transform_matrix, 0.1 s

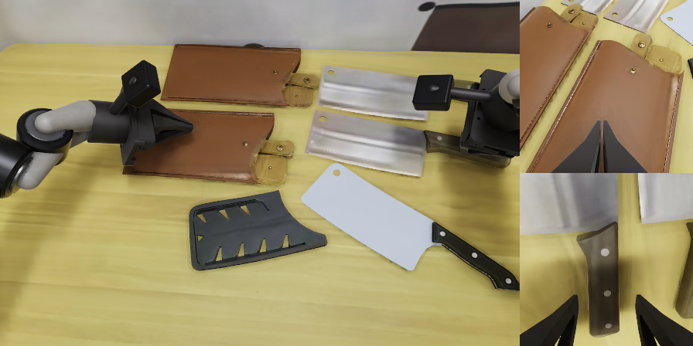R 533 -218 49, 13 -3 -99, 96 -24 13, 46. L 524 206 49, 28 -79 -55, -95 -33 0, 2. Camera 252 55 552, 38 6 -92, 7 -100 -3
right matrix: 0.238 0.963 0.126 0.533 0.971 -0.235 -0.033 -0.218 -0.002 0.130 -0.992 0.049; gripper: 0.046
left matrix: 0.177 -0.945 0.275 0.524 -0.517 -0.327 -0.791 0.206 0.837 -0.003 -0.547 0.049; gripper: 0.002

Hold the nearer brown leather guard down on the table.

right matrix: 0.239 0.963 0.126 0.534 0.971 -0.237 -0.032 -0.216 -0.001 0.130 -0.991 0.047; gripper: 0.047
left matrix: 0.177 -0.945 0.275 0.523 -0.518 -0.327 -0.790 0.206 0.837 -0.002 -0.547 0.046; gripper: 0.042
